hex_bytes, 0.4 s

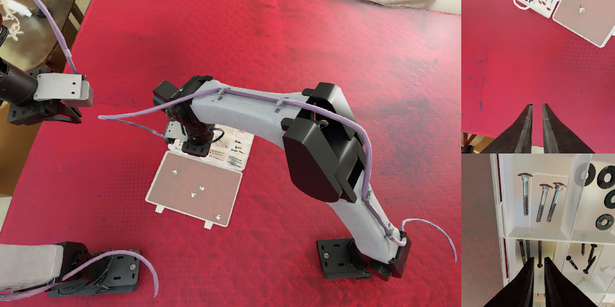R -76 539 249, -5 100 4, 22 -3 98, 10. L -327 363 240, 20 97 10, 18 6 -98, 10. Camera 562, 2 92 40, 100 -2 0

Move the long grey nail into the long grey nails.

7717EF6828397B88A8C97800800800800800800E5E
